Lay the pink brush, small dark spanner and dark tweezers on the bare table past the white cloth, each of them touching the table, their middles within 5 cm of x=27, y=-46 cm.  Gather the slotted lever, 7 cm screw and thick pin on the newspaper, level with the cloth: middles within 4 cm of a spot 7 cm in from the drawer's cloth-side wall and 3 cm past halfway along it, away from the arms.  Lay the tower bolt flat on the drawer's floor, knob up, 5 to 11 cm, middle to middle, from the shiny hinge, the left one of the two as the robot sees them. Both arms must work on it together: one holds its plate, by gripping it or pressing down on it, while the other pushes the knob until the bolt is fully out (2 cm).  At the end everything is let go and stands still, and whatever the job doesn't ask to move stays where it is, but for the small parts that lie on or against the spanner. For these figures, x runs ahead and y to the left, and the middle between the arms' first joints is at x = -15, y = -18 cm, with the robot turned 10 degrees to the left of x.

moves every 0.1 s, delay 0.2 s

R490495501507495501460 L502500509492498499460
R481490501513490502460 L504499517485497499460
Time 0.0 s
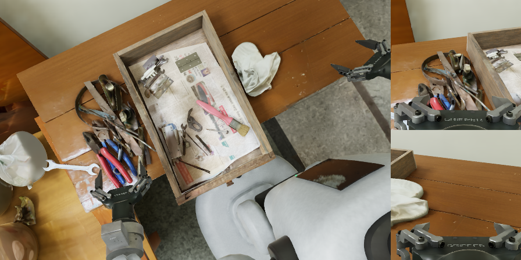C580 R604694346445556562576502565102e664654212 L451690266477555581597502526102e518645135

R478492499514488502460e509492501 L508491527485499500460e360425491
R478492499515489502460e511493505 L511501521480499499466e343407517
R478493499515489502462 L513503520477498499478e349416552
R477492499514488502474 L515503520476498500489e367435579
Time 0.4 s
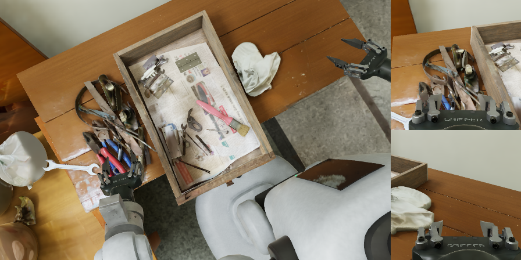C580 R596689347435543563566490574056e665653212 L451688272474567570595505530055e490634135

R476492500515488502489 L520503518476498500500e388449595
R476492500516488502500 L523501516477498500500e409454605
R475494498515488502500 L527500512481499501500e435460599
R475495498515488502500 L532500510486499501500e456466590
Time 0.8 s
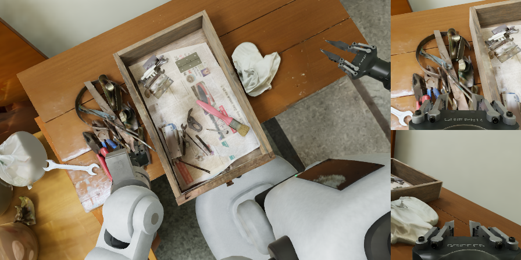C580 R586684346424526559553473580025e667655216 L456689279474583548594510533039e448612157

R473496497515488502500 L533502505491499500500
R472497497515489502500 L530502500492499501500
R470497496515488503500 L533503499492500500500
R470497495515488503500e496518525 L533503500492500500500
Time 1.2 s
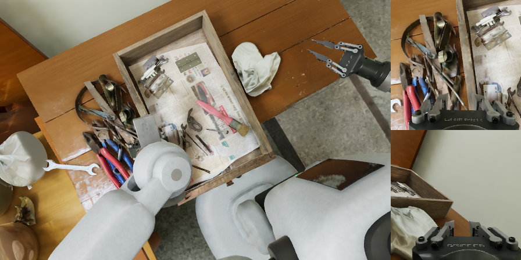C580 R576681345414512549540456580024e666661223 L469690282473591531593516533039e430598192

R470499495515488502500 L530509498491499500500e503475569
R469499494515489502500 L527513498491498500500e509477568
R471499495514490502500 L515519497494499500500
R475499496512491503500 L506521497496500500500
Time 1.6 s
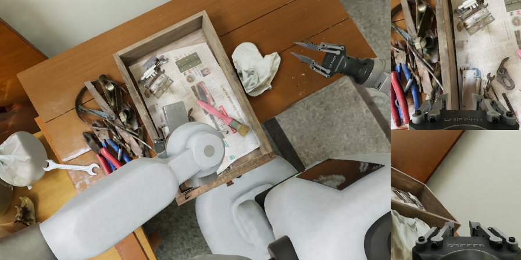C580 R563680342406499535528439574024e664668232 L482692281473595519593520532039e429590219

R480499498510493502500 L503521493496499500500e504499519
R489500500505496501500 L502512497e504494514
R491499499504497501500e504501513 L499509498
R490500498505496501500e508499515 L499510498
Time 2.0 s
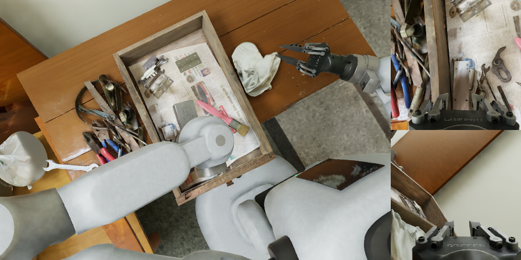C580 R554680340403493523521428566024e661674240 L486700280473595513592522532039e431588231

R490500497505496501500 L500511496498499499500
R492501497504497500500e528484528 L500509497e503496508
R493503495502496499500e523485525 L499507499e503494508
R493502497502497500500 L498506498
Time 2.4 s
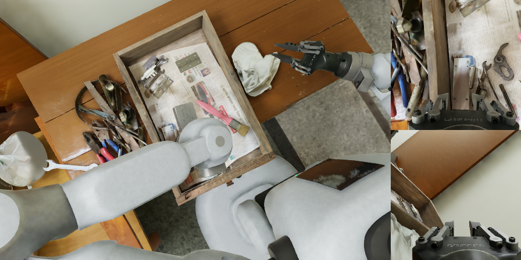C580 R551679339402489519520424562024e666672248 L486703279473596512592522532039e432588233

R494502498503498500500 L499506499
R494501497503497500500 L500506498499500500500
R495500498502497500500e512489521 L500506498
R497501499 L500504499
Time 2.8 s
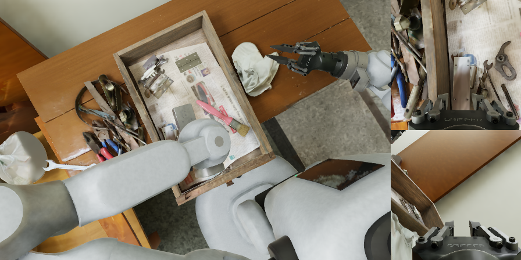C580 R548679338402488515518422560024e673667256 L485706279473596511592522532039e432587235

R499501499 Le502497504
hold
hold
hold
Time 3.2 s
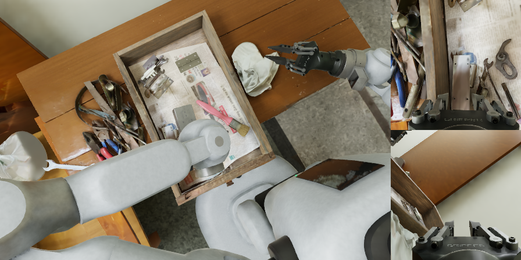C580 R547679338401488513517421559024e675665260 L485707278473596511592522532039e433587236

hold
L501505500
L502509500499499500500
L501510499
L500508500
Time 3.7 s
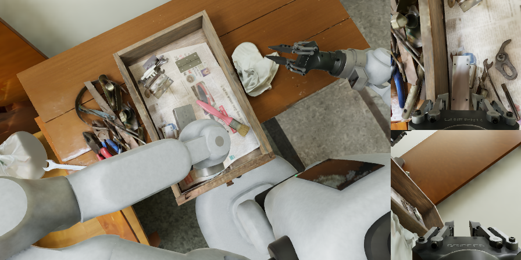C580 R547679338402488513517421559024e676665260 L485708279473596510592522532039e433587237

L499507500
L498507500
L498507501
L498506501
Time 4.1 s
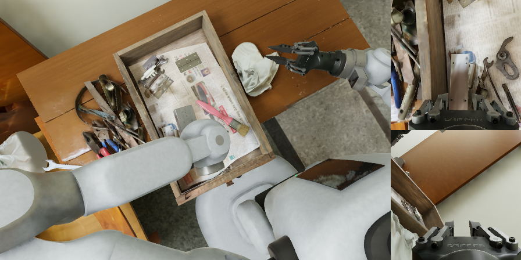C580 R547679338401488513517421559024e676665260 L485711279473596510592523533039e433589239

L499504500500499500475
L500502499500499500475
L500501499500500500483
L500501499500500500484
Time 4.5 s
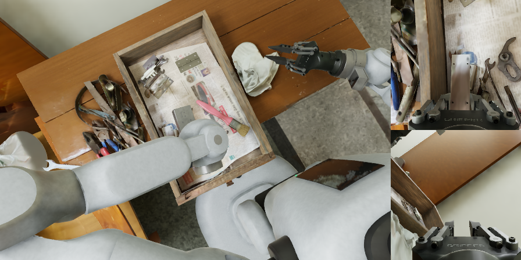C580 R547679338401488513517421559024e676665260 L485713279473596510591523533032e433590240

L500501499500500500484
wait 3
L501493499
L503486499
L505477505502501495490
Re510489512 L507473509504502490490
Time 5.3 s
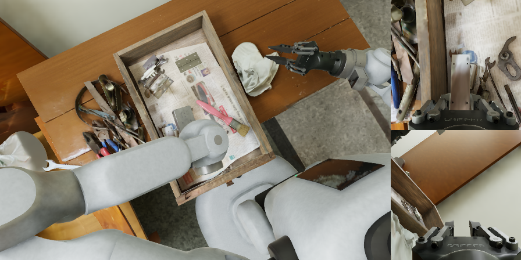C580 R547679338401488513517421559024e676664261 L485712278473596509591523534032e433589238

Re512487515 L507469516506501488490
R499502498 L509468520506501487490
L505478516504501491490
Re509489513 L501488512505501490490
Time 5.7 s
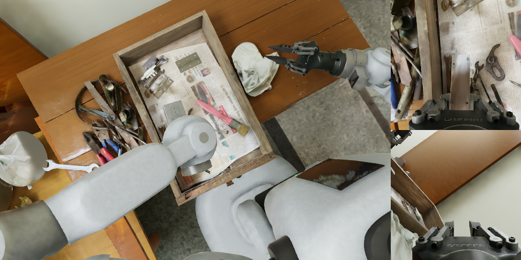C580 R547679338401488513517421559024e678662264 L488701281487598514594508532032e430586223

Re512485516 L502492510506501485490
L500491511507500483490
L500491512507500483490
L499491513506501483490
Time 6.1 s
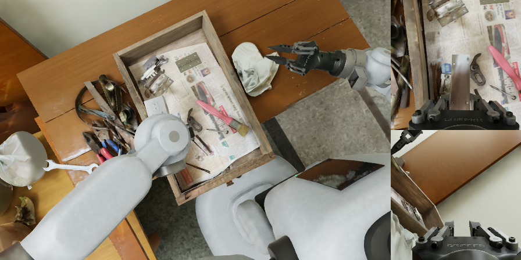C580 R547679338401488513517421559024e680659266 L490696286507598521595487530032e429590206

Re510485516 L499491514506501483490
Re511483518 L498491515506500483490
R501502499 L499491514506500483490
R488500497507495501500 L497492514506501483490
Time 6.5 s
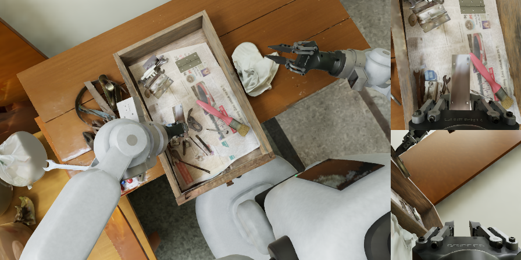C580 R547679338402488513517421559024e681658269 L491693290532590528588461525032e430596192

R475499494514491502500 L496492514506501484490
R469497496515490503500e489497555 L495493514506500484490
R470498495515488502500e492484568 L498492514506501483490
R473502494516488501500 L498493514505501483490e497489527
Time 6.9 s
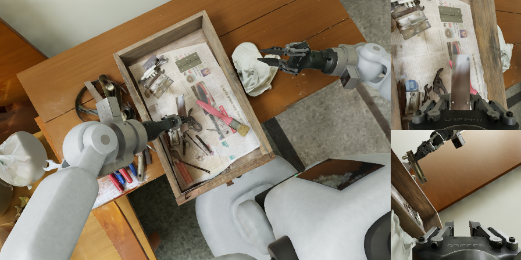C580 R540679335401486502514414550024e678660277 L492689295554576535576437519032e430591193

R473501495516488502500 L497492517506501484490e497487535
R472501495516488502500e477488554 L497494514506501484490
R474500497516489501500 L497494513505501483490
R476500497516489502500 L498493515506501483490e498503541
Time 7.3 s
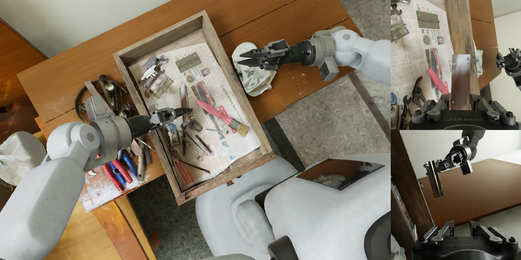C580 R527678331403485481509405531024e671658299 L493685300573556539557419511032e429589203

R477499496516489503500e472487542 L498492517507501484490e500505545
R479501497515490502500 L498494514505501484490
R481501496514490501500 L498494514505501483490
R480500495508494501500e478490524 L498493515506501485490
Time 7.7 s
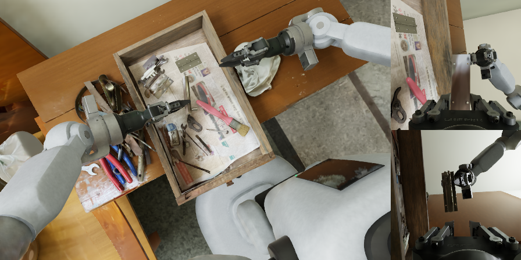C580 R515678328408489462508401509024e659655316 L493682305586532541534406502032e429592218

R482499495504497501500 L498495514505501488490
R487502493 L498494512504500490490
R496502498 L499496508503500494490
R498501499501500500500e497484514 L499498504e502501509
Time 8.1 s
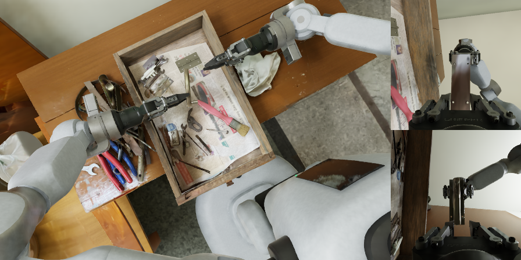C580 R505678325412493453509400498024e649654324 L493680309591511540514401496032e429600229

R497502499e496480517 L499497503e502496507
R498501497501499500500 L499497502
R500502497 L499497502
R501501500500500501500 L500497502
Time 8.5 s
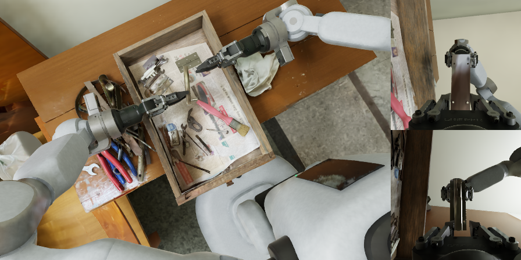C580 R501678323412494452509400496024e646651328 L493680310591507540511401494032e430602233

R502502501501500500500e498484511 L500497502
R502502501e498481513 L500498502
R504502501
R504502501500500501500
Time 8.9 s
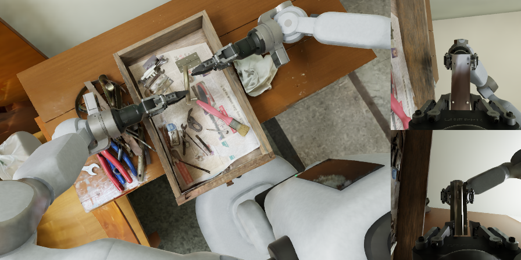C580 R498678321413494451510401495024e643650330 L493680310591507540510401494032e430602233

R504501501
R506502503e501488507
R508503505e502488506
R509503505
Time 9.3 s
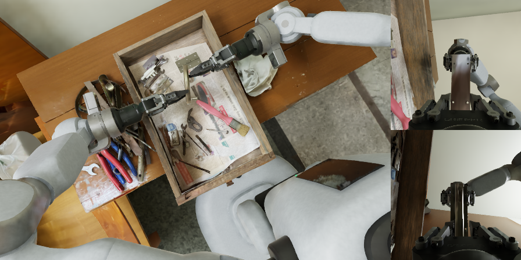C580 R496677320413494451510401495024e642648332 L493680310591507540510401494032e430602233

R509502506
R508502505
R505502503
R503501502
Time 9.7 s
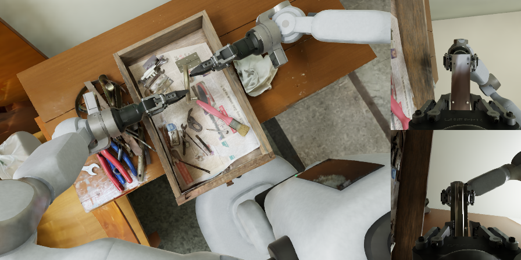C580 R497678320413494451510401495024e642646333 L493680310591507540510401494032e430602233

R502500502
hold
hold
hold
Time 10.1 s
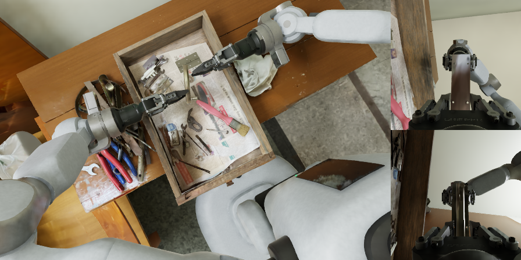C580 R498678321413493451510401495024e642645334 L493680310591507540510401494032e430602233

R498500499
R496501498
R495501497
R496501497e494491507
R496501497e493489509
R495500496
R494500496
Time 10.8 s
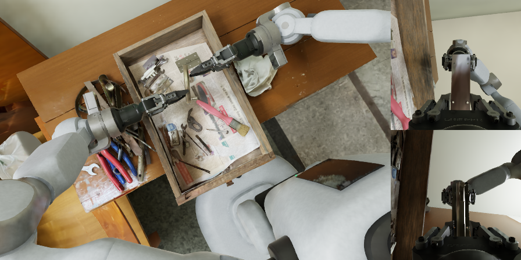C580 R497678320413493452510401495024e641644335 L493680310591507540510401494032e430602233

R496500497
R496500497
R495500497e494493506
R495500496e493491507
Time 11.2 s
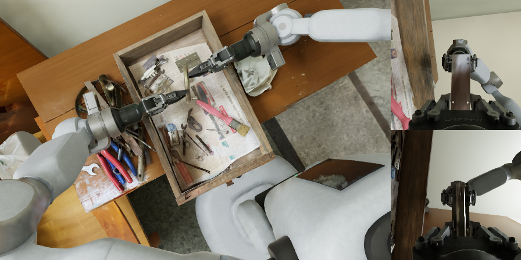C580 R495678319413493451510401495024e639642336 L493680310591507540510401494032e430602233

R496500496
R496500496
R500500500
R500500500
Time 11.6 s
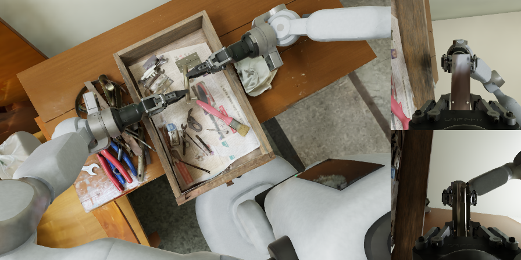C580 R494678319413494451510401495024e638641338 L493680311591507541511401494032e430602233

hold
hold
R499500499500500500475
R499500499500500500475
